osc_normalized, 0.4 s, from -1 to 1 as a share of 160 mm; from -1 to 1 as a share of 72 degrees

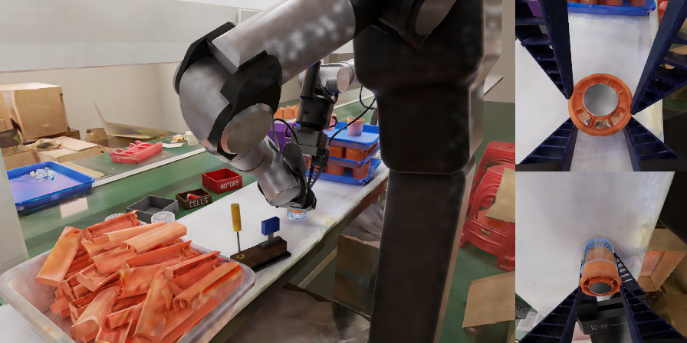R 241 10 87, -1 33 -94, -100 0 1, 54. L 242 15 30, 22 -78 -59, -96 -27 0, 54. Camera -192 761 439, 57 -75 -34, -80 -60 -1

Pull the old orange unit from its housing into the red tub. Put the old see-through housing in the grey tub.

[-0.002, 0.005, 0.234, 0.002, 0.000, 0.000, 0.77, 0.002, 0.001, 0.000, 0.000, 0.000, 0.000, 0.74]
